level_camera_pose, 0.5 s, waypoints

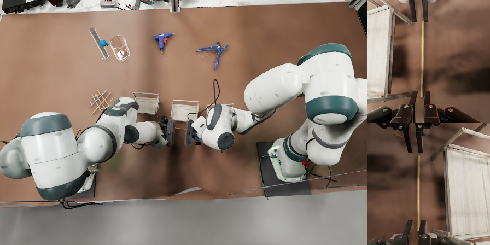R 54 1102 354, -30 87 40, 10 -39 92, 11. L -72 1107 365, 37 86 35, -9 41 -91, 11. Camera 1145, 0 94 34, 100 0 0
R513776339470587540510461592011 L482777341537586535491541409011

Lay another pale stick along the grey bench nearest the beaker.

R502757356458587526502472596011 L453771346513594532517530406011
